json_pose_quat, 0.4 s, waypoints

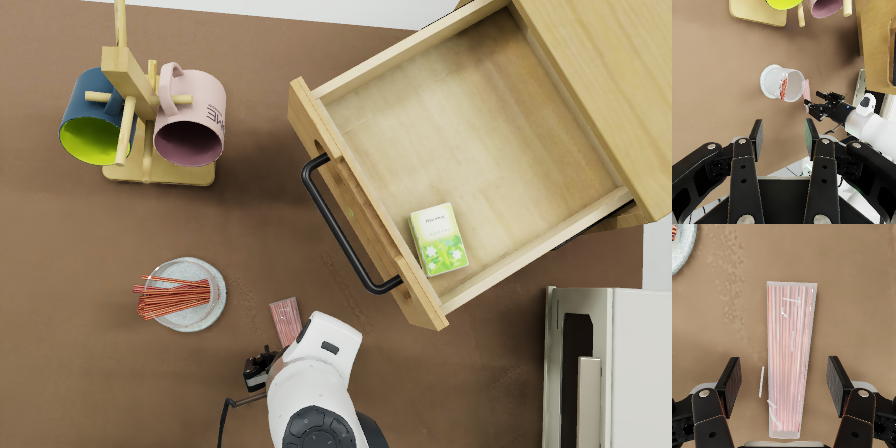R 476 -166 34, 19 8 -98, 36 -93 0, 65. L 550 192 314, 3 -61 -79, 5 -79 61, 44. Camera 553 -140 1010, 10 -8 -99, 5 -99 9
{"right": {"position": [0.476, -0.166, 0.034], "rotation": [0.022, -0.978, -0.181, -0.104], "gripper": 0.065}, "left": {"position": [0.550, 0.192, 0.314], "rotation": [0.324, 0.946, 0.029, 0.008], "gripper": 0.044}}

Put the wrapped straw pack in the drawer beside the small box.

{"right": {"position": [0.475, -0.169, 0.012], "rotation": [0.020, -0.978, -0.178, -0.102], "gripper": 0.066}, "left": {"position": [0.549, 0.192, 0.312], "rotation": [0.323, 0.946, 0.030, 0.006]}}
